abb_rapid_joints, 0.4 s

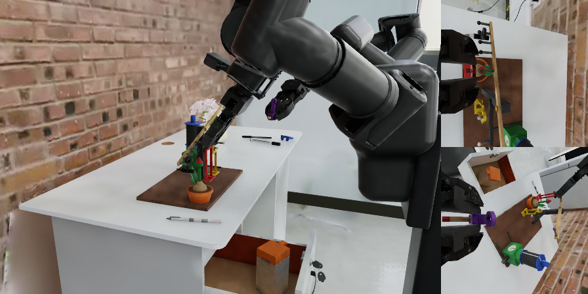R joints -49 -131 53 -137 -83 6 44, 320 -278 192, 40 68 -61, 87 -50 0, 18. L joints 45 131 67 -139 168 -1 75, 406 102 184, 55 0 -83, 1 -100 0, 22. Camera 55 958 423, 34 -90 -27, -94 -35 0
T_ROB_R: MoveAbsJ [-49.5,-130.8,52.8,-137.2,-82.8,6.2,43.9], vmax, fine, tool0;
T_ROB_R: g_MoveTo 17.9;
T_ROB_L: MoveAbsJ [45.0,131.0,67.0,-139.0,168.1,-1.3,75.0], vmax, fine, tool0;
T_ROB_L: g_MoveTo 21.9;

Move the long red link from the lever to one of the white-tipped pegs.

T_ROB_R: MoveAbsJ [-49.5,-130.8,52.8,-137.1,-82.8,6.2,43.9], vmax, fine, tool0;
T_ROB_R: g_MoveTo 0.0;
T_ROB_L: MoveAbsJ [49.1,139.1,72.3,-140.8,169.7,-7.8,76.3], vmax, fine, tool0;
T_ROB_L: g_MoveTo 0.0;
